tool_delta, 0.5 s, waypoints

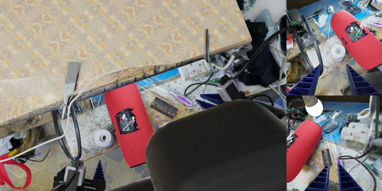R 157 963 147, -67 61 43, 67 24 70, 18. L -145 957 -21, 14 66 74, 98 1 -20, 57. Camera 1107, 0 99 16, 100 0 0

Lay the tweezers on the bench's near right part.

R482413556514486503499 L500500500500500500499
